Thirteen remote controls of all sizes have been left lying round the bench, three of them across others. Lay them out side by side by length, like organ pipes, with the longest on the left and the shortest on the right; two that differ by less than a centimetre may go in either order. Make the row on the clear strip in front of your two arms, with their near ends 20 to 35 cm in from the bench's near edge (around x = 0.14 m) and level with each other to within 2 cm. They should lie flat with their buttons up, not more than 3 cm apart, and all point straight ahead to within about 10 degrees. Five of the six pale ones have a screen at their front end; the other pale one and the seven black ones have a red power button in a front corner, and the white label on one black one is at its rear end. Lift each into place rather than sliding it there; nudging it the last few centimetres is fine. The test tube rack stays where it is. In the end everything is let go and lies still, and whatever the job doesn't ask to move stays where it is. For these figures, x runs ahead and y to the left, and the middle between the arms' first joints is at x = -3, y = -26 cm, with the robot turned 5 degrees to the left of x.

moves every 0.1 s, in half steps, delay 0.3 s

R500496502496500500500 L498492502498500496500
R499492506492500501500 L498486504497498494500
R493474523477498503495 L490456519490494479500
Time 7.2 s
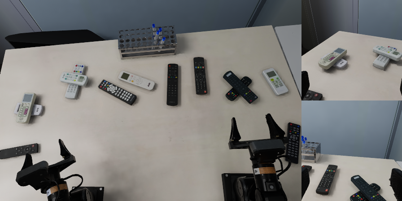C566 R571661308493502600599493507100 L407671286457520588590500543100

R489458541463498506495 L486428535484492468500
R484450569451498506493 L478412564481486455492
R480454586445498508495 L474410586478482449492
R474474606441500507493 L473430614476478447492
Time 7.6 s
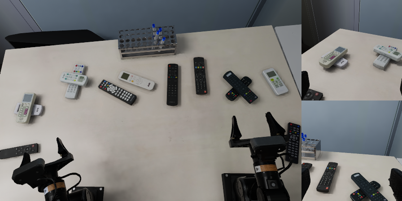C566 R571659310493509599599493508097 L406667287457526587589497545100

R470490617439500505495 L473446630474476449500
R467514629439502505494 L475476648473474455494
R466532635437502501495 L479496661471472456495
R462558636438502499493 L488528670471470458493
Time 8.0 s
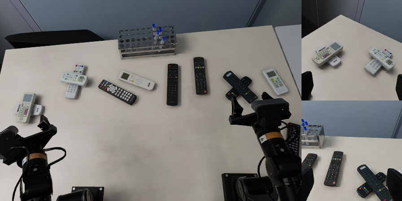C566 R567651324491538592599500510088 L401652301459547578581479555090

R458578636440504499495 L494550672470468460500
R456612632438504499493 L504588672470466462494
R455626626440506497495 L511608668472464464500
R455652610440506495493 L522642656469462468494
